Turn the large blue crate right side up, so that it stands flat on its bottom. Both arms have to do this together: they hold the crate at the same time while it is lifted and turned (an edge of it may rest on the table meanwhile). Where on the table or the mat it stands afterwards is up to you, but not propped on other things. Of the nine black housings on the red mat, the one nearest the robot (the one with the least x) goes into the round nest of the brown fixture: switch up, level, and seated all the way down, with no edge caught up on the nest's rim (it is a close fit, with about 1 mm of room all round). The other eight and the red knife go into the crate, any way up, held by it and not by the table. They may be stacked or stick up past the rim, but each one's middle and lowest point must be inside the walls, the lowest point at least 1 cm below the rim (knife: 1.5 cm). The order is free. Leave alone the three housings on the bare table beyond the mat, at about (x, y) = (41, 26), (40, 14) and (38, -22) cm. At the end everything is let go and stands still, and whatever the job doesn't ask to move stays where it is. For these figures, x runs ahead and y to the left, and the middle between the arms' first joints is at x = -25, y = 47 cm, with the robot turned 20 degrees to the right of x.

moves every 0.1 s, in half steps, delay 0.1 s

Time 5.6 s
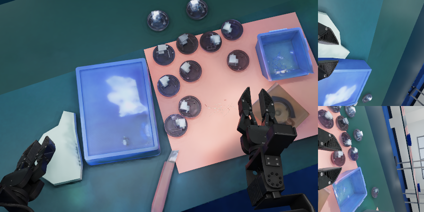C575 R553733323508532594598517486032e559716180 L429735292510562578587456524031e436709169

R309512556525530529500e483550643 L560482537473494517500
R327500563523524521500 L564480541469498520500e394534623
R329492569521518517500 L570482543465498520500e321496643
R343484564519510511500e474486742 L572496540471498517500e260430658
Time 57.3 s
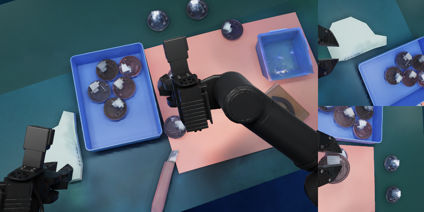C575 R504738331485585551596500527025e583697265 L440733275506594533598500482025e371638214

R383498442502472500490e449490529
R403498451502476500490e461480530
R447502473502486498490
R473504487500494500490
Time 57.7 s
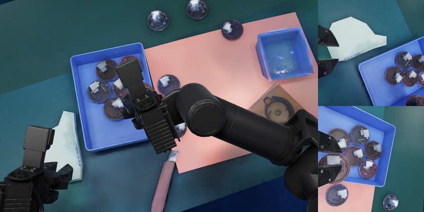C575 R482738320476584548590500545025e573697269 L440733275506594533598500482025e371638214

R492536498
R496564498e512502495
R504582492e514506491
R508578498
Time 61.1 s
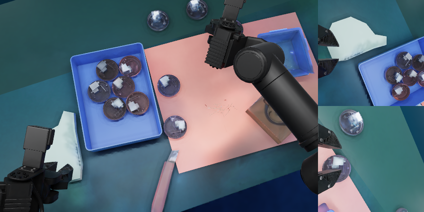C575 R546755377518579559595500470042e580691271 L440733275506594533598500482025e371638214

R503528512
R502514506500500500460
R502504502500500500460
R500498500500500500469
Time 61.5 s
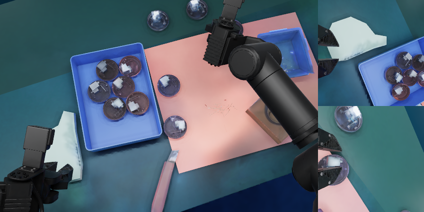C575 R547759380519579559595500469029e577691272 L440733275506594533598500482025e371638214

R500500500500500500476
R500500500500500500476
R500500500500500500476
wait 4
R500478500
R500456500
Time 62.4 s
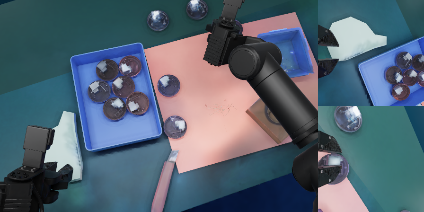C575 R547759380520579558595500469026e577691272 L440733275506594533598500482025e371638214

R483420487502496500490
R466396470502492500490
R433420439502484502490
R412452416502478502490
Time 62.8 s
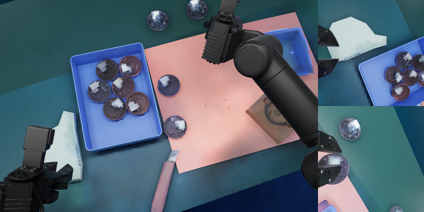C575 R542743374518579559596499472026e581690271 L440733275506594533598500482025e371638214

R399490395500476502490e502548460
R399502393500476502490e492552460
R394508389498476502490
R394504389498476502490
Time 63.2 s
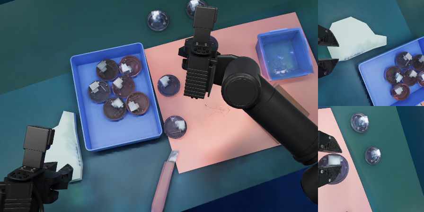C575 R523739355508578562599500488026e582697265 L440733275506594533598500482025e371638214

R390506387498474502490
R392506389498474500490
R394504389500474500490
R394504389500474502490
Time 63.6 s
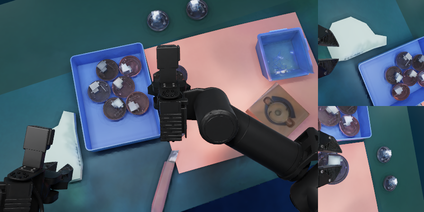C575 R501739333497578562600500505026e578702263 L440733275506594533598500482025e371638214

R399502393500474500490
R403500399502474496490e468414584
R422524420504478496490e458456548
R439550439504482498490
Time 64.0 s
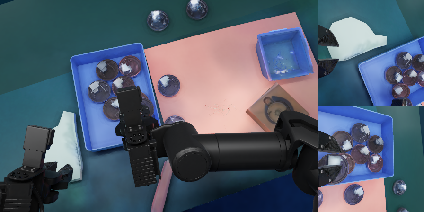C575 R480741311486579560598501522026e574693272 L440733275506594533598500482025e371638214

R468572460500492498490
R487576477
R500558492
R502538494
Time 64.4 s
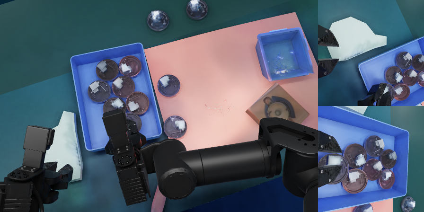C575 R474753305483578560596500527026e569696271 L440733275506594533598500482025e371638214

R500516496498500500514
R500506496498500500510
R500476498500500500508
R500452500
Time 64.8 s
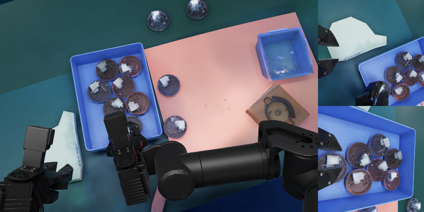C575 R475755304484579560596499527033e570696271 L440733275506594533598500482025e371638214

R517418525498486500508
R540400548496474500508
R577424594498462498506
R600466615496448496500
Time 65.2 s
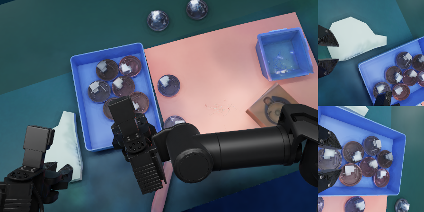C575 R480742308475581552591501542040e578685275 L440733275506594533598500482025e371638214

R621514628496450492500
R610538619498456492500
R576536570498476492500
R552524543498488494500e510496496
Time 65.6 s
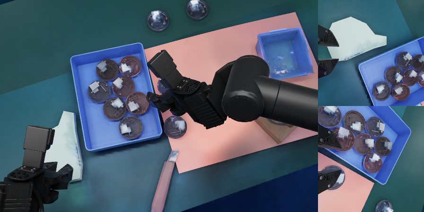C575 R499746329461584538570500571041e595668276 L440733275506594533598500482025e371638214

R532526530496484498500e504502498
R525518525498494498500
R510506507
hold
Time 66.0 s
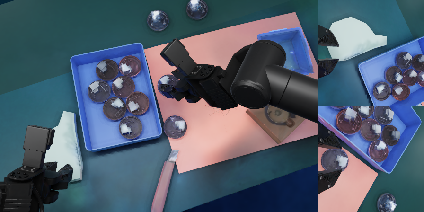C575 R505749335460585533564500576041e596667275 L440733275506594533598500482025e371638214

hold
R494510502
R488520507
R482536509
R481546511
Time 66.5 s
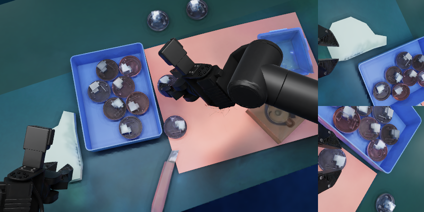C575 R503752337460585534564500577041e594668276 L440733275506594533598500482025e371638214

R484542507
R490534502
R496520498500500500460
R498510496498500500460
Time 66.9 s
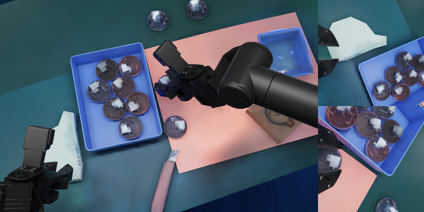C575 R501758339460585534564500577036e590671277 L440733275506594533598500482025e371638214

R500502498498500500470
R500502498500500500475
R500502498500500500475
R500502498500500500475
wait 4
R500478498
R500456498
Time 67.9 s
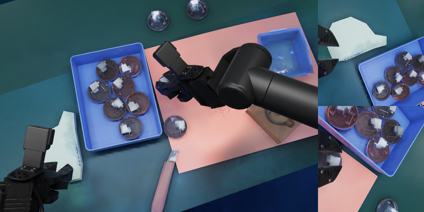C575 R501759338460586533564500577026e590671277 L440733275506594533598500482025e371638214

R496408506
R497378510
R476374499
R459386482504498502490e487478513
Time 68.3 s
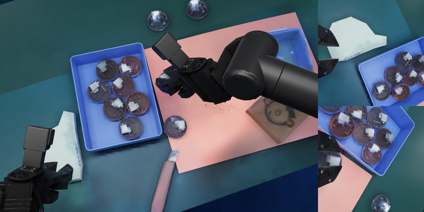C575 R500743336461586532565501576026e591666278 L440733275506594533598500482025e371638214

R419428448502494502490e463510516
R390464425
R375492402500494502490
R377498402500494502490
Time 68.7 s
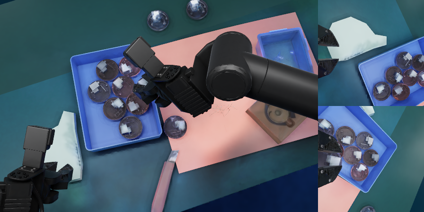C575 R484730325461586534564499577026e583666282 L440733275506594533598500482025e371638214

R385522404498494500490
R393542411e412560498
R427574436498496500490e435570485
R452596456
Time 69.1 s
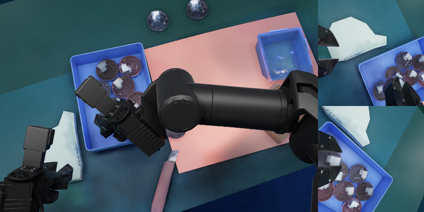C575 R462736308459585533562499579026e568675283 L440733275506594533598500482025e371638214

R483596481
R493584488
R500556498
R502536496
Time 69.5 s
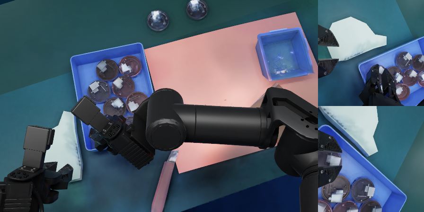C575 R458753304459585532561500579026e564684279 L440733275506594533598500482025e371638214

R500514500500500500514
R500504502500500500509
R500474504500500500507
R502448504
